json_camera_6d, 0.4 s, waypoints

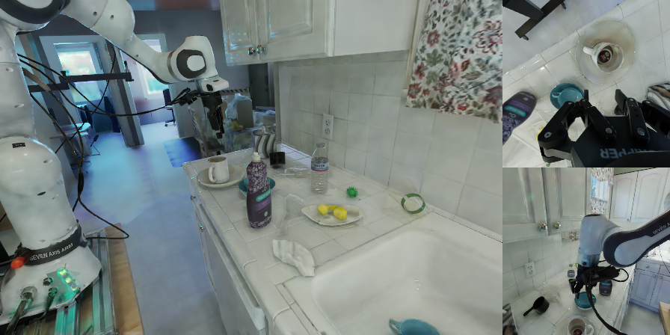R -121 -133 973, 19 89 43, 4 -44 90, 53. Camera 476, -8 -92 -39
{"arm": {"position": [-0.121, -0.133, 0.973], "rotation": [-0.982, 0.148, 0.121, 0.044, -0.441, 0.896], "gripper": 0.053}}

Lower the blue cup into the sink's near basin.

{"arm": {"position": [-0.085, -0.085, 0.905], "rotation": [-0.778, -0.077, 0.624, 0.565, -0.522, 0.639], "gripper": 0.029}}
